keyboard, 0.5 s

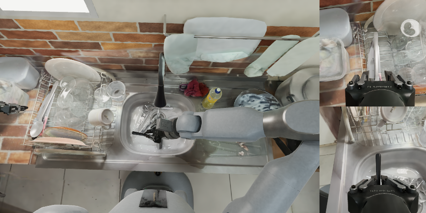R -69 915 138, -60 80 2, 12 6 99, 11. L -572 758 231, 6 95 32, 98 0 -18, 40. Camera 1127, 0 96 29, 100 0 0

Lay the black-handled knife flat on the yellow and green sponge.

R> d132 r9 w15 q8 l5 x11
